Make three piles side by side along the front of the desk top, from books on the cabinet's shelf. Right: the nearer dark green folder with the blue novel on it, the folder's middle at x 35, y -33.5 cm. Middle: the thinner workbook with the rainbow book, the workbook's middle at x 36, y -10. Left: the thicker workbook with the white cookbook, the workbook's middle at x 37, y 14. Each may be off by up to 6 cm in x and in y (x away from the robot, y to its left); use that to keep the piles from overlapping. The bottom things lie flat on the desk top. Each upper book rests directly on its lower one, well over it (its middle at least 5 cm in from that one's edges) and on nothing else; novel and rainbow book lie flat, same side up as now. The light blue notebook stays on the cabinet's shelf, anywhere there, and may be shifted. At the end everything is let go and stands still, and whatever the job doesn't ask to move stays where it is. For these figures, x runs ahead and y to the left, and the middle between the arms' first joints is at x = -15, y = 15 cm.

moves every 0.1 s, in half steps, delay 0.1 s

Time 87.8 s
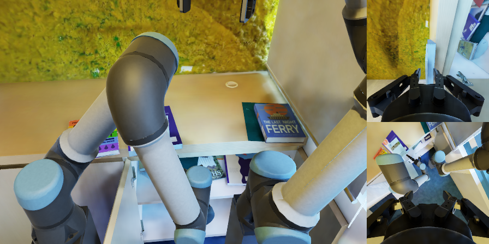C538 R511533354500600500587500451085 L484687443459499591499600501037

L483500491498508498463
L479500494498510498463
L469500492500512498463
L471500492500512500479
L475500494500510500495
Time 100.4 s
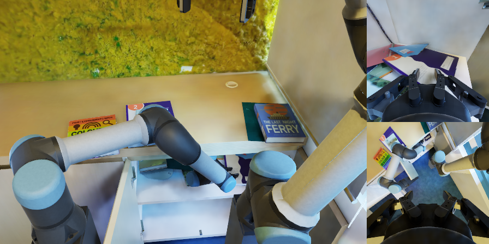C538 R511533354500600500587500451085 L570788513578537549553500415044

L494510494
L494510494
L494510494
L494510494
L494510494
L491514493
L489516493
L487520491
L485522489
L485522487
L485522485
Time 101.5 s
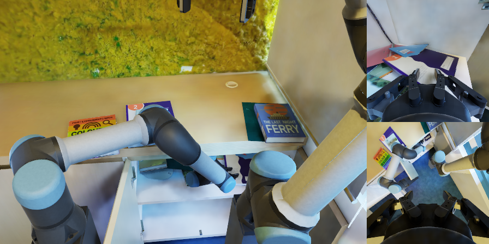C538 R511533354500600500587500451085 L570788513579536550553500415044

L485522483
L486522481
L486522481
L486522479
L486522479
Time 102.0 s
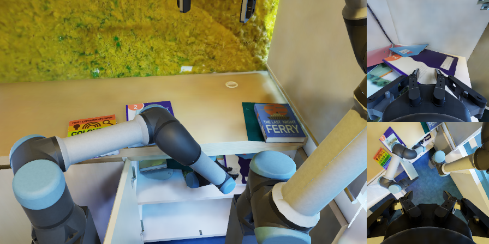C538 R511533354500600500587500451085 L570788512579536550554501416044

L488522477
L488522477
L488522477
L488522477
L488522475
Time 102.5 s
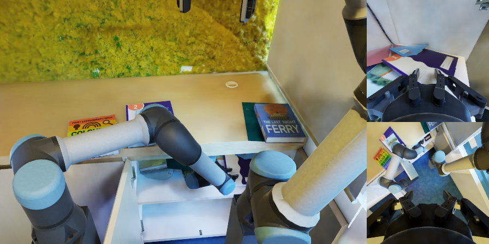C538 R511533354500600500587500451085 L570788511579536550554501416044

L488522475
L490522475
L490522477
L490522475
L490522475
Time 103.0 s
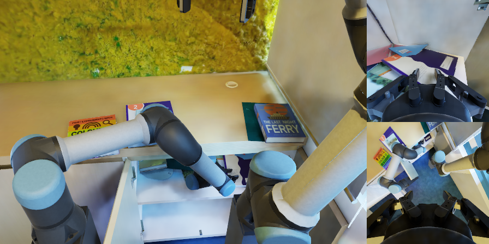C538 R511533354500600500587500451085 L570788509579536550554501416044

L490522473
L488522475
L488522473
L490522475
L490522475
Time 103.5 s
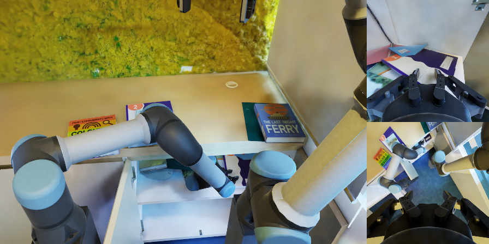C538 R511533354500600500587500451085 L570788508579536550554501416044

L490522475
L490522473
L490522475
L488522475
L488522475
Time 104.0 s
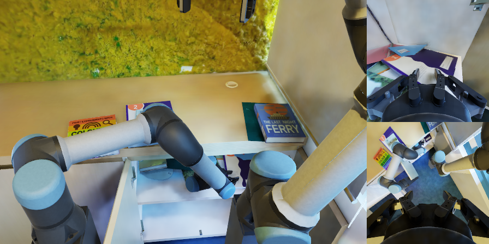C538 R511533354500600500587500451085 L570788506579536551554501416044

L490522473
L490522475
L490522475
L488522475
L488522473
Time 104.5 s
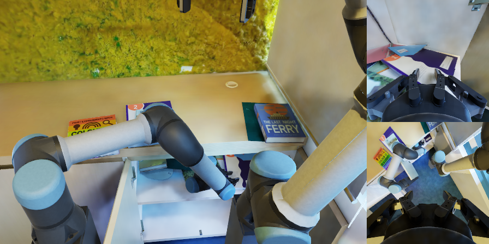C538 R511533354500600500587500451085 L570788505579536551554501416044

L490522473
L500500500500500500500
L500500500500500500500
L501494510
hold
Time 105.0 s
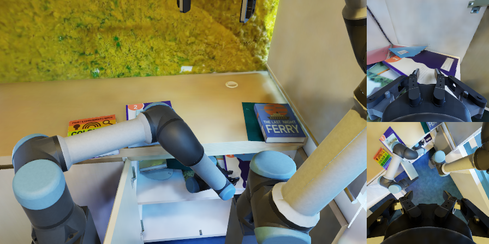C538 R511533354500600500587500451085 L570786505579535551554501416044

L498502496
hold
hold
hold
hold
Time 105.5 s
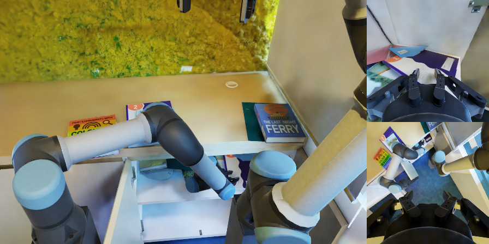C538 R511533354500600500587500451085 L570787505579535551554501416044

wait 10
L500500500
L500502500
L498504498
L498504498
L496506498
L496508498
L494508496
L494510496
L492512497
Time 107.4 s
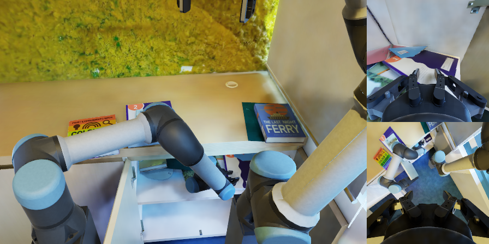C538 R511533354500600500587500451085 L570787505579535551554501416044

L494512496
L492514497
L490516497
L490516497
L492514497
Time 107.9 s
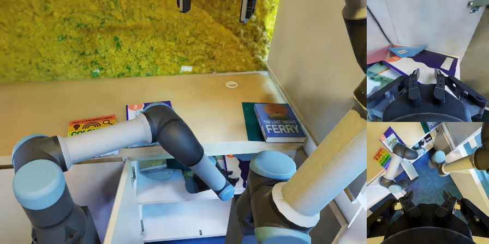C538 R511533354500600500587500451085 L570787505579534551554501416044

L492514497
L492514497
L494510498
L494508498
L494508498
L494508498
L492512497
L490516495
L486518495
L483522493
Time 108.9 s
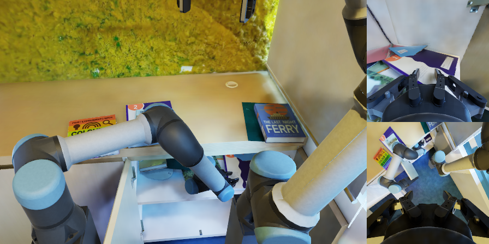C538 R511533354500600500587500451085 L569788505579534551554501416044

L485522489
L485522489
L485522487
L485522485
L485522483
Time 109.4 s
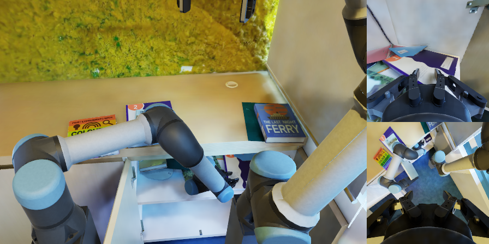C538 R511533354500600500587500451085 L569788504579533551554501416044

L484522481
L484522481
L484522481
L486522481
L486522481
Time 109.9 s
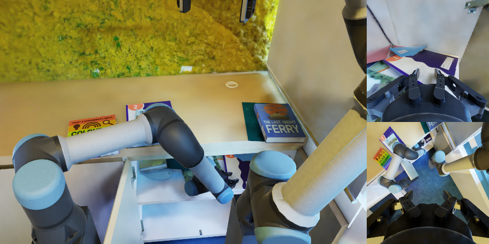C538 R511533354500600500587500451085 L569788503579532552554501416044

L486522479496500504500
L486522479496500504500
L486522479496500504500
L486522479496502504500
L486522479496502504500
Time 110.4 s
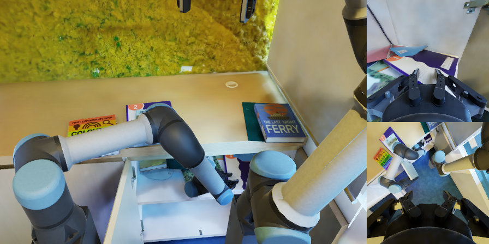C538 R511533354500600500587500451085 L569788502579532552555501416044

L500500500500500500500
L500500500
L503494508
hold
hold
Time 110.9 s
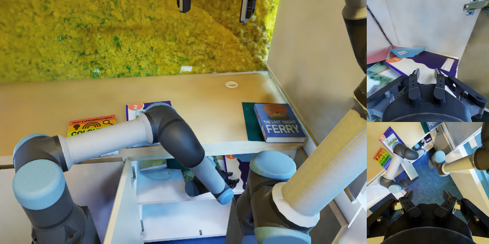C538 R511533354500600500587500451085 L569787502579532552555501416044

hold
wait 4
L502492498502500498528
L504484496502500498528
L490486475500502498527
L476490456500506498514
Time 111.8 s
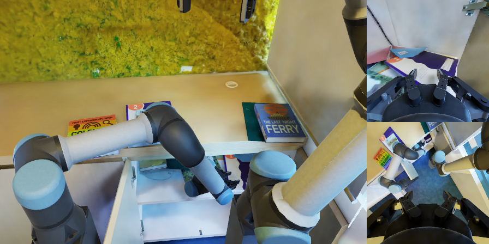C538 R511533354500600500587500451085 L569786502579532552555501416064

L467492442500506498500
L467490442502506498500
L479498460
L488510477
L501522492
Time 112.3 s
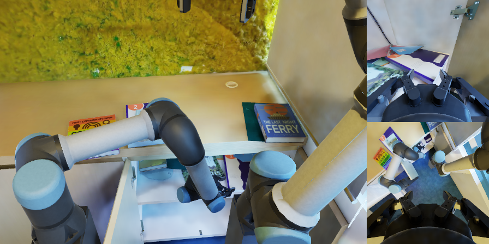C538 R511533354500600500587500451085 L561786491581531549552501414072

L501530492
L504524496500502498478
L506514500500502498478
L515504493500504498478
L523502486500504500494
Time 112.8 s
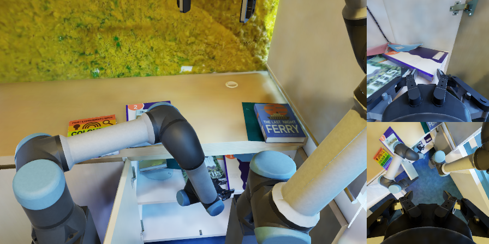C538 R511533354500600500587500451085 L562790490582530548551500414053

L528502478500506500500
L530502478500506500500
L530502476500506500500
L532500475500506500500
L532502473500506500500
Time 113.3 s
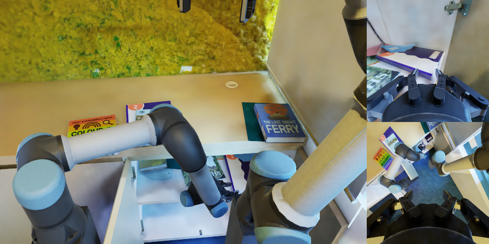C538 R511533354500600500587500451085 L567790486584530545548500412050

L532502475500506500500
L530502476500506500500
L530500476500506500500
L530502474500506500500
L528502476502506500500
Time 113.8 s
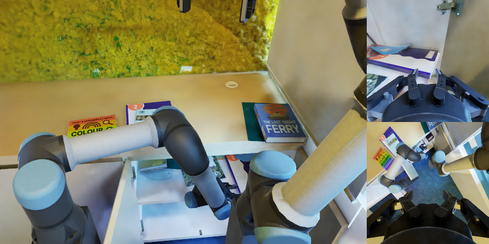C538 R511533354500600500587500451085 L574790482586530542544500410050

L520502478
L513502481
L509502481
L508502479
L510500475
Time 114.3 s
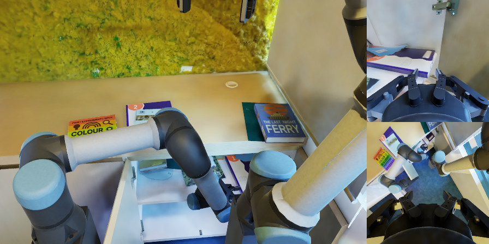C538 R511533354500600500587500451085 L576790479586530541543501410050

L510500475
L510498477
L510496479
L510496479
L511494481
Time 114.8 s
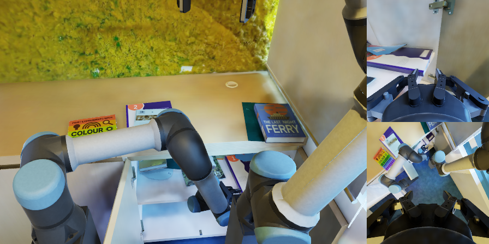C538 R511533354500600500587500451085 L577790475586531541542501409050

L511492483
L513492483
L511492487
L510492493
L508492495
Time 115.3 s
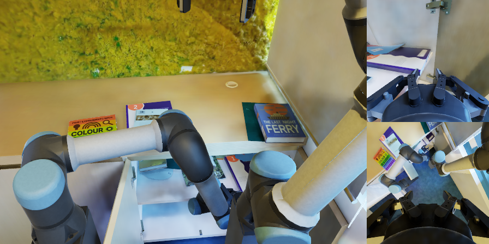C538 R511533354500600500587500451085 L577790473586531540542501409050

L508492497
L508492497
L508492497
L508492497
L508492499
L508492499
L508492499
L490488495
L473486490
L475488494516508503500
L488494505535512507500
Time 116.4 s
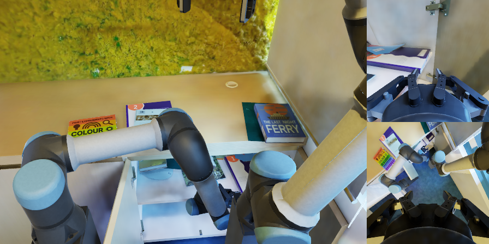C538 R511533354500600500587500451085 L574789471586530540542501409050

L497500512557516514500
L495506510570516517500
L493510509578516520500
L490510507582514522500
L490512503582512522500
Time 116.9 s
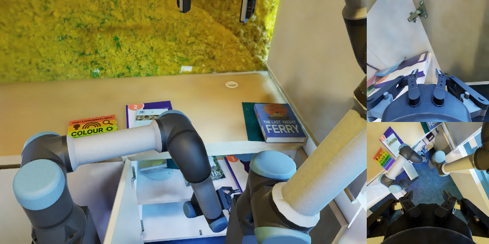C538 R511533354500600500587500451085 L573789472589521541527548417050

L490512501584510522500
L492512497584508522500
L492510495584508522500
L491510493578506520500
L491510493574506518500
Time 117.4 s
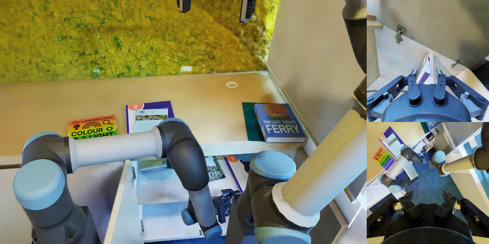C538 R511533354500600500587500451085 L572790472590507544510593464050

L492508495557502516500
L494508494547502512500
L496506496523500506500
L496508498510500503500
L496506500
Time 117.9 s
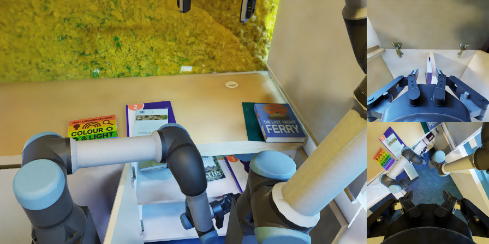C538 R511533354500600500587500451085 L571791471590499543501600500050

L496504500
L498504500
L498504500
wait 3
L513502507
L525502516
L536502521
L534502521
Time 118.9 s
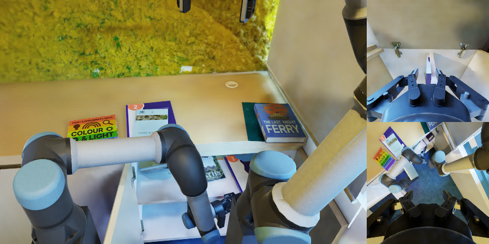C538 R511533354500600500587500451085 L574791473590500543500600500050

L527502516
L521500512
L517500509
L517500509
L508502505
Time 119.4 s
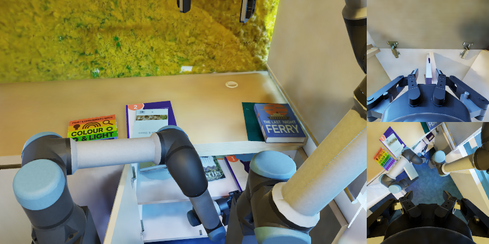C538 R511533354500600500587500451085 L580792476590500543500600500050

L502502504
L498502502500502500460
L500500502500502500460
L500500502500500500460
L500500502500500500467
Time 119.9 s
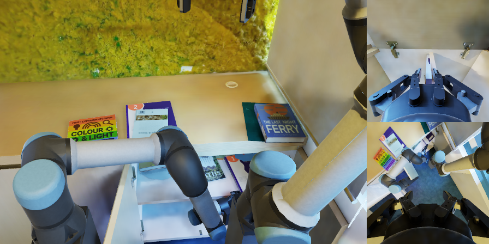C538 R511533354500600500587500451085 L580792476590500543500600500026

L500500502500500500482
L502498500500502500483
L502498500500500500483
L502498500500500500483
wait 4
L493498489500504500490
L484498479500506500490
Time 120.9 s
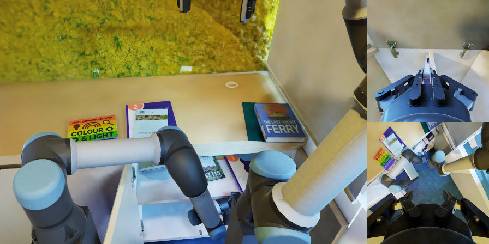C538 R511533354500600500587500451085 L580792476590500543500600500017

L471498466500512500490
L465496463500514500490
L457494461500518500490
L453494468500518498490
L458494475500516498490
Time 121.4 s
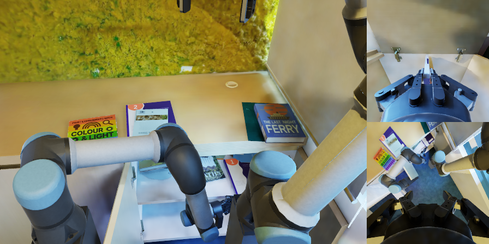C538 R511533354500600500587500451085 L572793468594501533499600500017

L464494481500512498490
L481494489500506500490
L494494498
L502494502
L502494502
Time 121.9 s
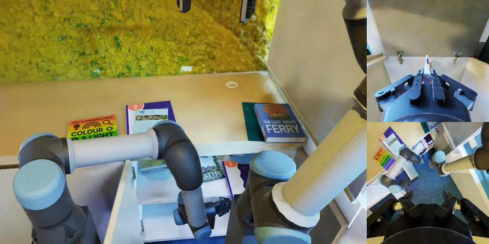C538 R511533354500600500587500451085 L566793465596500527500600500017

L502494502
L502494502
L502494502
L502496502
hold
hold
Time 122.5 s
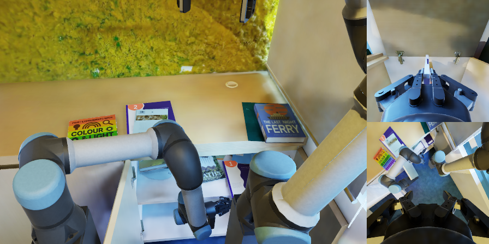C538 R511533354500600500587500451085 L566792465596500527500600500017

hold
L500498500500500500526
L500500500500500500526
L500500500500500500526
L500500500500500500517
hold
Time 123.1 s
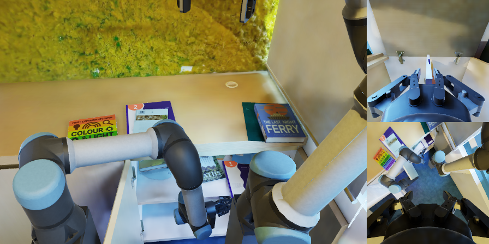C538 R511533354500600500587500451085 L567791465596500527500600500040

hold
L498504498
L498504498
L498504500
L498504500
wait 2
L498502504500492500500
L499502508500484500500
L497502516500474500500
L497502518500468500500
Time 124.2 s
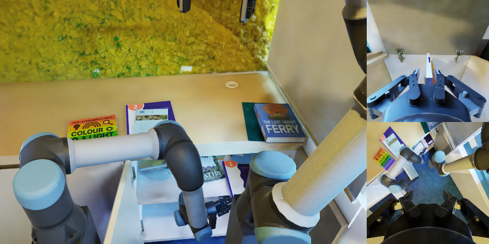C538 R511533354500600500587500451085 L567791467594500533500600500042

L500502522500466500500
L502502524500466500500
L504502522500472500500
L503502516500478500500
L500504506500490500500
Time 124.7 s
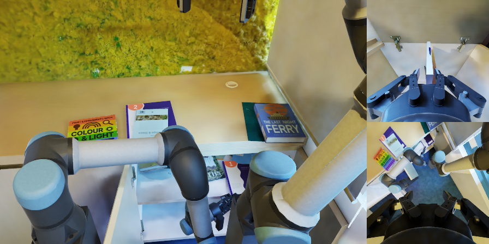C538 R511533354500600500587500451085 L567791472583500555500600500042

L500504502
L498504498500500502460
L498504498500500502460
L498504498500500500460
L502500500500500500474
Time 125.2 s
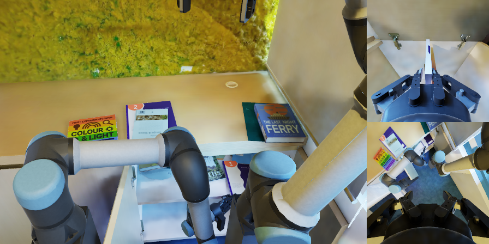C538 R511533354500600500587500451085 L567792473582500558500600500021

L502500500500500500483
L500498500500500500483
L502496500500500498483
hold
hold
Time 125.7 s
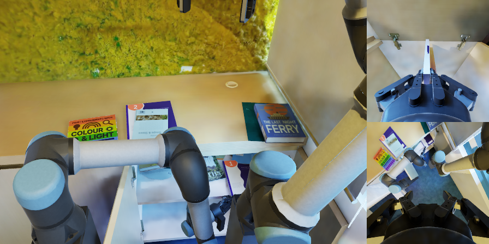C538 R511533354500600500587500451085 L567792473582500558500600500017

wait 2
L500492496504500498490
L498484494510500495490
L492478477510506493490
L487480463508514495490
L482488447502522498490
